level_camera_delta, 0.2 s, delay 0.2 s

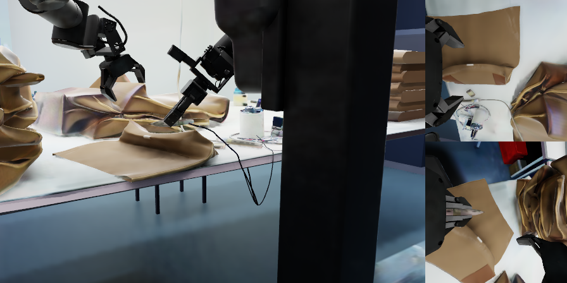R -116 160 1119, -65 75 -11, -17 0 99, 17. L -247 103 1232, 30 90 30, 63 -43 64, 106. Camera 284, 0 19 98, 100 0 0

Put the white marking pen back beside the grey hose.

R535496555499510500483 L500500500500500500501
